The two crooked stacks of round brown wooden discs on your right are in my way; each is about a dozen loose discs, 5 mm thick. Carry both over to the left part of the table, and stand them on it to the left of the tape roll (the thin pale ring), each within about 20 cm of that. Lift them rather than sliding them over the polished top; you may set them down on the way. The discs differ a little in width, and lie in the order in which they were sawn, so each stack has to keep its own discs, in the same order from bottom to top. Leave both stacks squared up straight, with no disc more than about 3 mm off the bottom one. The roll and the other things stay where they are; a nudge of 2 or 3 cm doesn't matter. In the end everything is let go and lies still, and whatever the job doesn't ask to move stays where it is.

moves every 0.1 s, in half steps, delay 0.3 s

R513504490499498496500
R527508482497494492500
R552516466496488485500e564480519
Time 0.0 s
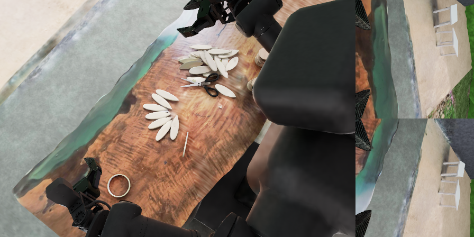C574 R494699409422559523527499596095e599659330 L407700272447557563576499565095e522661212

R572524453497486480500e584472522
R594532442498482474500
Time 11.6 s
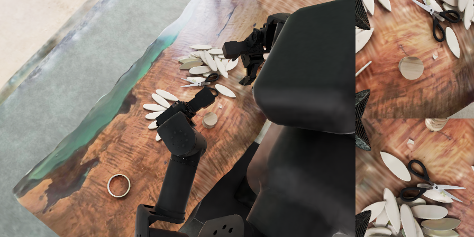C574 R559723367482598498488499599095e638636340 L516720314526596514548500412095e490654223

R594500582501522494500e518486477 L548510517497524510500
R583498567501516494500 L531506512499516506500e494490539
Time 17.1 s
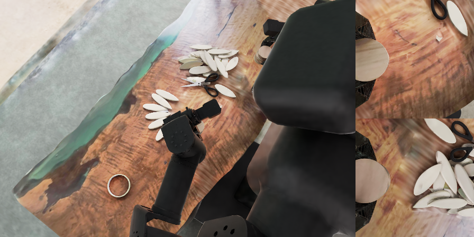C574 R584731382469595498491499600056e648626325 L510731305526596515548501412053e486651214

R440500427500450500490 L396500425498456501490
R438500427500450500490 L398500424498458501490
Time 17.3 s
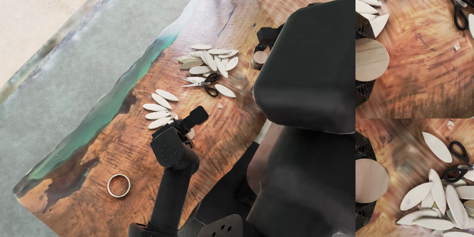C574 R577731375470595492474500597056e649625328 L500731297524595519561500421053e486649205

R434500429498450501490 L399500423500460500490
R434500429498450501490 L397500423498460501490
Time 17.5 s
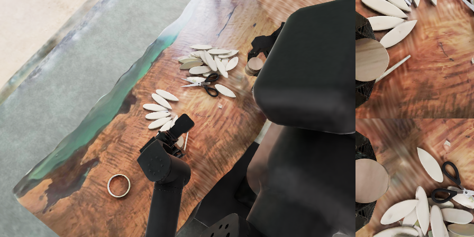C574 R572732368472595487458500591056e648624333 L490731290520595522573500431053e486646197

R434498432500450500490 L395502421498462501490
R433496430501450502490 L395502421498464501490
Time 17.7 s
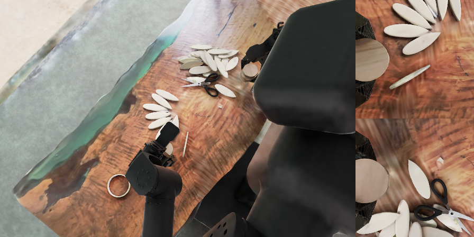C574 R566732361475595482443500582056e647625338 L480731283517595525582500442053e487643191

R431498432500450503490 L394502419498466501490
R431498432500450503490 L395502421498468501490e513482470
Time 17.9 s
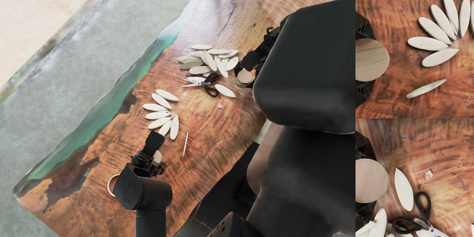C574 R559732352480595477426501568056e643627345 L467731274513595527590500456053e488639184

R432498436501450502490 L394502419498470501490e509484476
R431498434501450502490 L400502417499472498490
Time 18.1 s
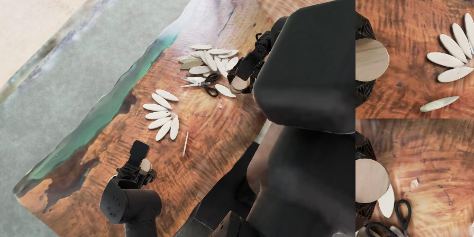C574 R554732346483595474418501557056e639629349 L460731268511595528594500465053e488637182

R426498435500450503490 L397502417498474501490
R425498434499452506490 L394500419498474501490
